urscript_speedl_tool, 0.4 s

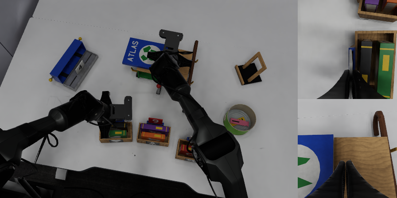R 79 801 499, 17 75 64, 97 -1 -24, 0. L -119 845 284, 17 97 18, 3 18 -98, 2. Camera 944, 0 92 38, 100 0 0

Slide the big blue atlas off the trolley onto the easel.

speedl(in_tool([0.000, 0.001, -0.001, 0.00, -0.01, 0.00]), a=5) # right
rq_move(255) # right
speedl(in_tool([-0.018, 0.010, 0.001, -0.32, -0.08, -0.03]), a=5) # left
rq_move(255) # left
